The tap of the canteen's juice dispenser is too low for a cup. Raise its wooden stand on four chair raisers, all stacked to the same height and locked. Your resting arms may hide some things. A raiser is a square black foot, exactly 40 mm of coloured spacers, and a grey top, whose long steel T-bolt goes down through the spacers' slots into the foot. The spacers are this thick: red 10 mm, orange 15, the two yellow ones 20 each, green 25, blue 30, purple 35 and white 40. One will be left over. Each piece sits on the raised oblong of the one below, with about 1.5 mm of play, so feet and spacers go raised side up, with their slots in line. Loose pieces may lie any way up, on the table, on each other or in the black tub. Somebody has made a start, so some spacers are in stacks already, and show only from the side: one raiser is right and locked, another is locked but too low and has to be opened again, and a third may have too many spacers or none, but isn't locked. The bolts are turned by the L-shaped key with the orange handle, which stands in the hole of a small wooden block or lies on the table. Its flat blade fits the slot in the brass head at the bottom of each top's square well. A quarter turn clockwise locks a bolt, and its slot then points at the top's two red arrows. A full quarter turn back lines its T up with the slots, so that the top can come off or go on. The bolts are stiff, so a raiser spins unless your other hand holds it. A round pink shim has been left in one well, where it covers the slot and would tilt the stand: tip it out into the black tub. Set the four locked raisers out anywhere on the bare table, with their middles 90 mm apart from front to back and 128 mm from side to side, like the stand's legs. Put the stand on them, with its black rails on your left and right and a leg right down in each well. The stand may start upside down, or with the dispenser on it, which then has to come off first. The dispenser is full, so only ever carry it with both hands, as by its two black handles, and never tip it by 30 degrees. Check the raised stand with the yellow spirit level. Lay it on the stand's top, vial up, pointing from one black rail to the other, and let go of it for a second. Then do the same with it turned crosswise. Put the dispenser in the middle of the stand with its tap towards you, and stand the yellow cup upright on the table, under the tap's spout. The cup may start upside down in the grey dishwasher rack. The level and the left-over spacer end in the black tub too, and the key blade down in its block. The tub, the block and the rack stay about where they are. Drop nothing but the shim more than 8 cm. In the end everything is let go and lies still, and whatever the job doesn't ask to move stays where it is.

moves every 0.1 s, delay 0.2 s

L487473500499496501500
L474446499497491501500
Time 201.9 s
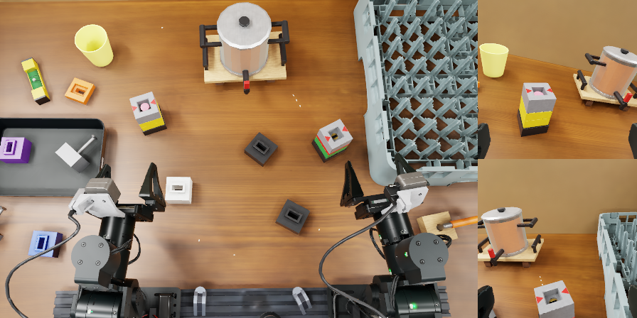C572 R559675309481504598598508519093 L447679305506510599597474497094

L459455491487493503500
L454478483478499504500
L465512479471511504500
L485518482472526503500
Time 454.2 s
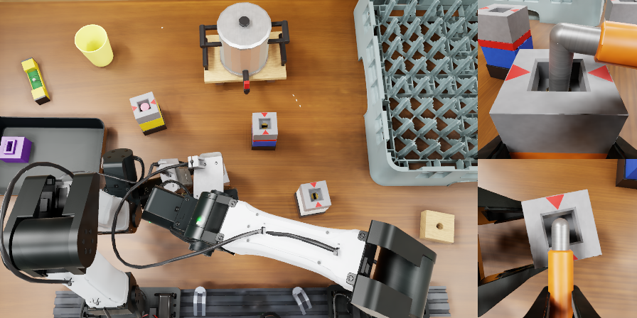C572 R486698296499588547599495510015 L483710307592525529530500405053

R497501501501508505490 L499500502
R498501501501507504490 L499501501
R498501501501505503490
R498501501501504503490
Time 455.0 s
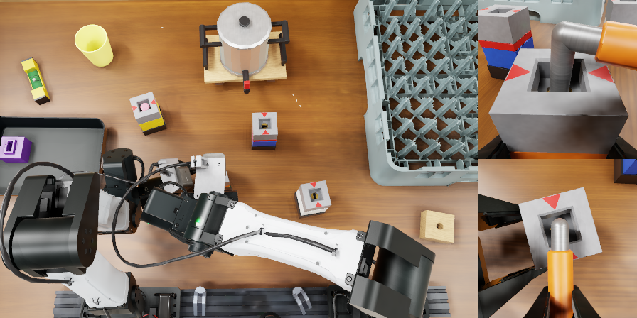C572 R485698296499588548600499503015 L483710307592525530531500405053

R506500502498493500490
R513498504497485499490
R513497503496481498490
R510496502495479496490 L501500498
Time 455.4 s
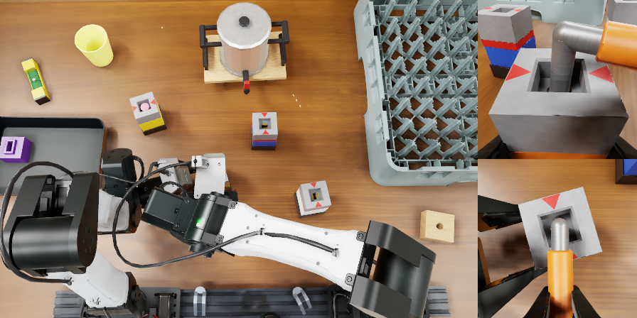C572 R486698296495587548600502507015 L482710308592525531532500405053

R505489501497483497490 L501500498
R501483501500487500490 L501500498
R499473502501489500490 L501500498
R498463502502490501490 L501500498
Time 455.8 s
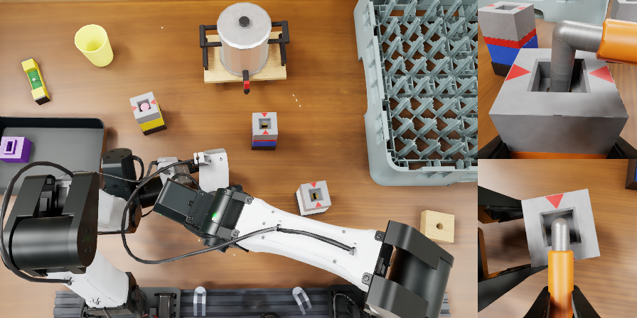C572 R486698297492589545599502515015 L482710308592525531532498405053

R498458502501490500490 L501500498501502499530
R499455503502491499490 L500500499501501500530
R505458505503492498490 L500502500500500501518
R517469504503493495490 L500501501
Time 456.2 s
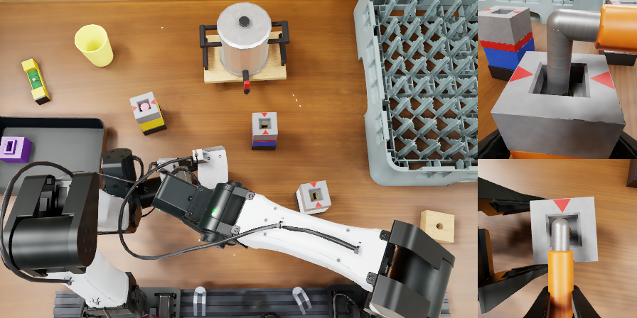C572 R484692297489590542599505516015 L483710307592524530531500405081

R529470513504487495490 L483492508504498501500
R536466524505480496490 L466482515508496502500
R543459536507469496490 L458477513513497502500
R546461538507460493490 L461479507517500502500
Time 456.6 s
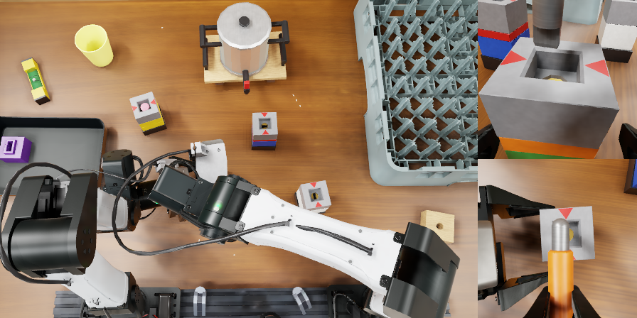C572 R489684302484589542598508519015 L477710306591527530534488407081

R544468535506452490490 L473483498520504503500
R541474531506447488490 L481484498523505504500
R537484527505444489490 L489468502524505505500
R534489525504442491490 L494452505522504505500
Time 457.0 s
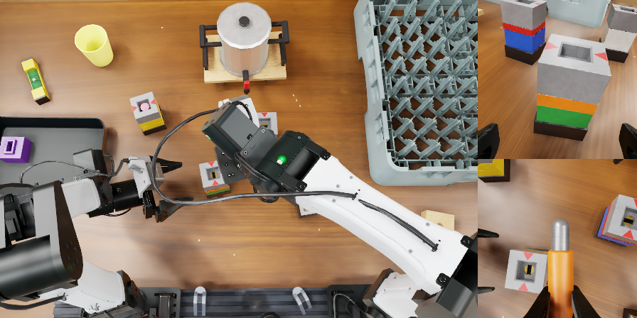C572 R500677316475589538590507542015 L469706304592526530533490406081

R532505523504441493490 L497431507520502505500
R529520524503441494490 L498419508517501503500
R527527522504440495490 L506422507508502501500
R525523523506440498490 L512429509502504500500
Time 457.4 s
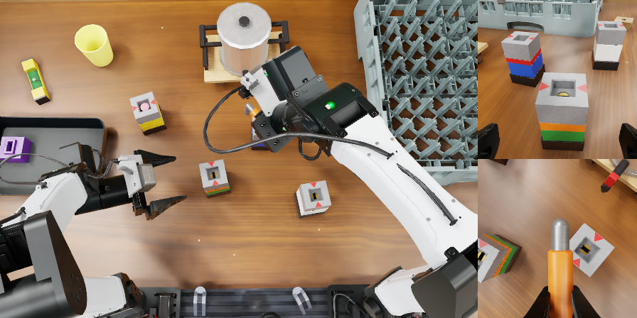C572 R514681329465591523563504578015 L468684304592526530529506405081

R521514519508443501490 L529453525495508500500
R518508515509447503490 L541474543492510501500
R512501504509454503490 L547493554487510503500
R509497497509460503490 L546504559483507505500
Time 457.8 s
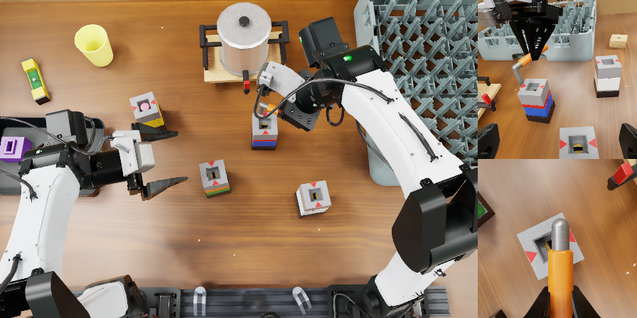C572 R521690337460591507530506595015 L477669312594526521518516403081

R505492494508470503490 L541513557485506507500
R503491494507478503490 L539519553488506508500
R503492495505484502490 L524545531490503507500
R504493494503487501490 L512568512490501506500
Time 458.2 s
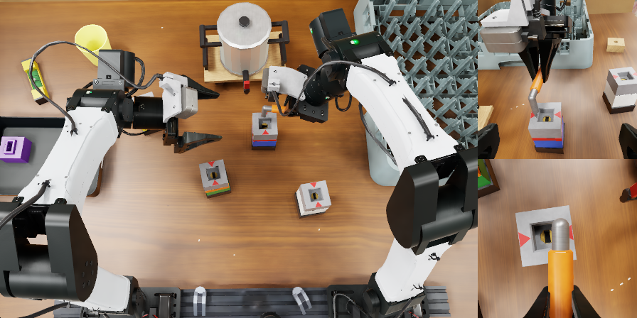C572 R522690338457590502507501600015 L492672331595532505505502400081

R505493494503489501490 L501570500492499504500
R505494494503489501490 L498566495493498503500
R504494496503490501490 L498550496496499502500
R502494498503492501490 L499539498497499501500
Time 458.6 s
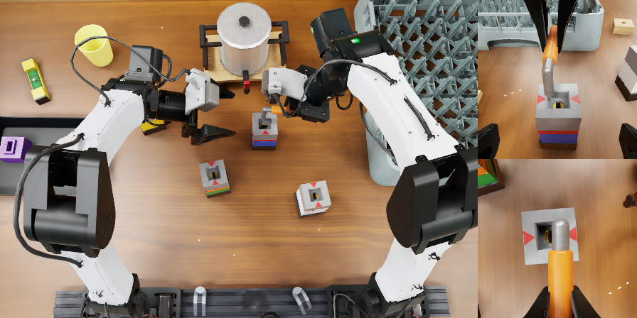C572 R522690337456590499502502600015 L495694335593536503503499400081

R500495500504493501490 L499531500
R500497500503495500490 L499528499498499501500
R500498499502497500490 L499520500499499501500
L499514500500499501500
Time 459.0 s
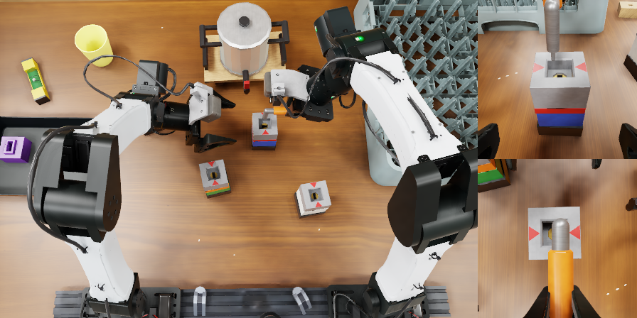C572 R522689337456590499496499600015 L495701336593535503503501400081

L499510499
L498509497
L498509497497499501500
L498509497497499501500
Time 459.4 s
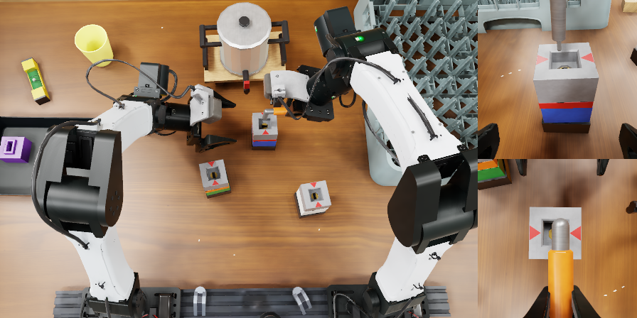C572 R522689337456590499495499600015 L495703337594535504503503400081

L498509497497499501500
L498508497497499501500
L499505499
hold
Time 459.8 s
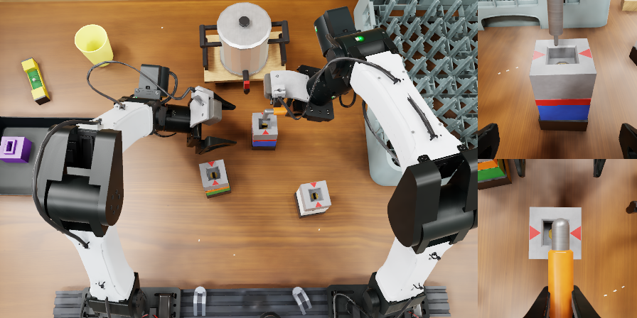C572 R522689337456590499495499600015 L495705336593536504503502400081

hold
hold
hold
hold
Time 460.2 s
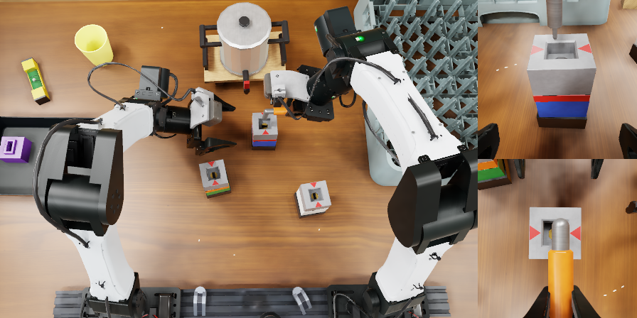C572 R522689337455590499495498600015 L495705336593536504504501400081

hold
hold
L512506494498500500500
L524513489496500500500
L532514488494500501500
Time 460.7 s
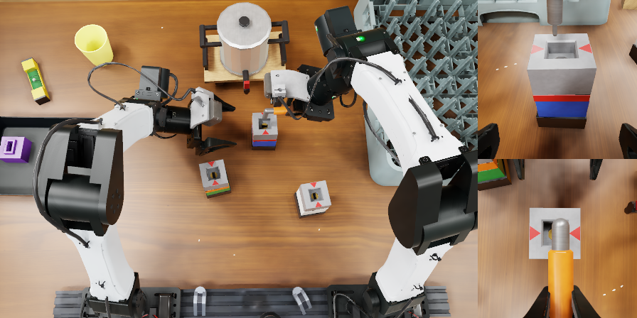C572 R522688337455589500495498600015 L495705336593536505504503400081

L534513493493499501500
L526508500494498501500
L519506503494497501500
L512503504496497501500
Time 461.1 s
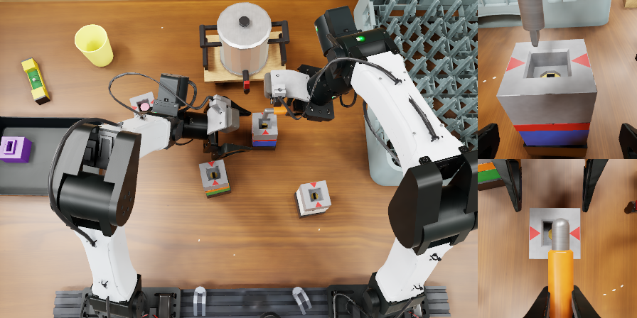C572 R522688337455589500495498600015 L506709335593535504504503400081

L509500504498498501500
L506499502
L505499501
L505499501
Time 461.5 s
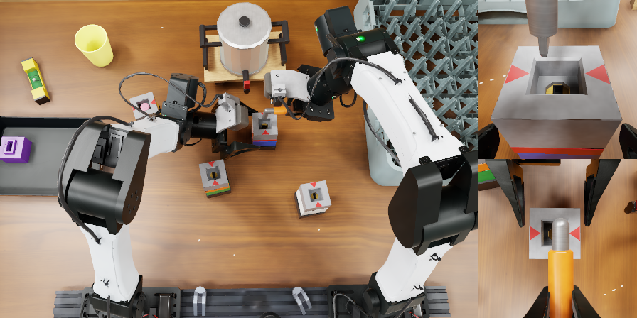C572 R522688337455589500495498600015 L508710336593536506506500400081

L504499501
L504499501
L504498501
L504498501
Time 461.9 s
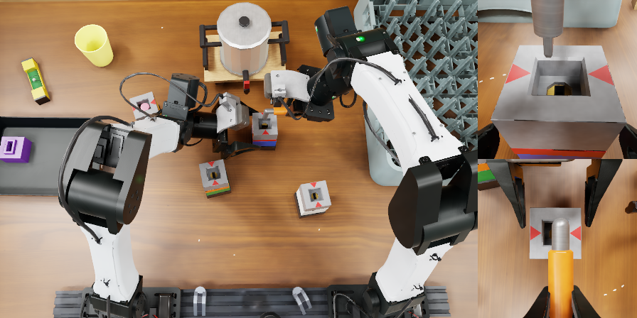C572 R522689337455590499495498600015 L508710336593536506506499400081

L502497502
L501497502
L501497503
L501497503
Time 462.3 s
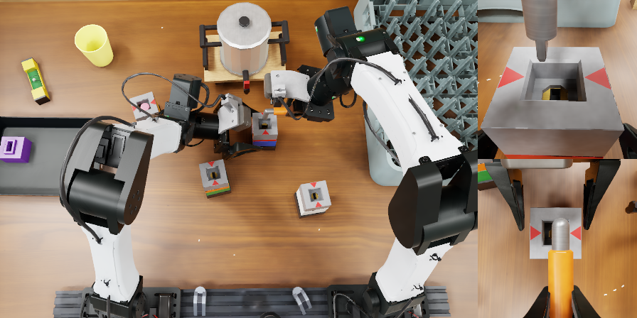C572 R522689337455590499495498600015 L509710335593537505506500400081

L501497503
L500498502
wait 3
L500499500500500499460
L500499500500500499460
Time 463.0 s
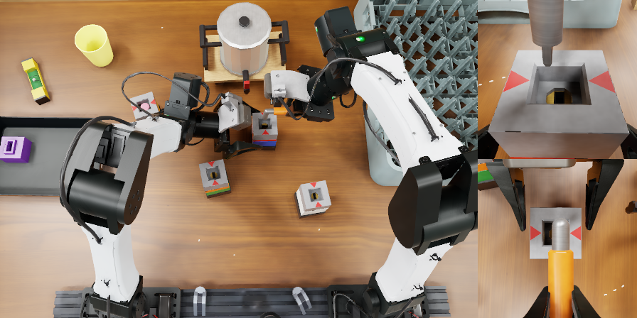C572 R522689337455590499495498600015 L509710336593536506506500400081

L500500500500500500481
L500500500500500500490
L500500500500500500490
L500500500500500500490
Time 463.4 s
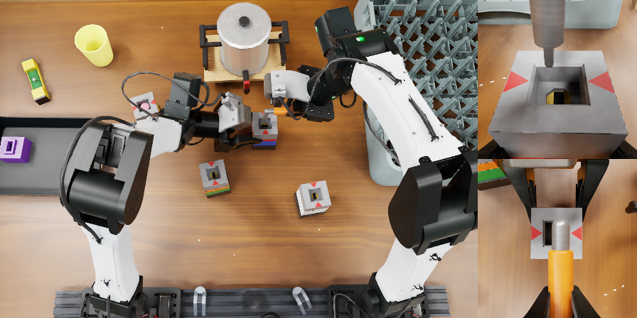C572 R523689336456590499495499600015 L509710336593536506506500400053

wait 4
R501505497 L500501500
R502510494500501500490 L500502500
R501512495501501500490 L500502500
R500510500503501501490 L500502500
R499506504503501501490 L500502500
R499504505 L500502499
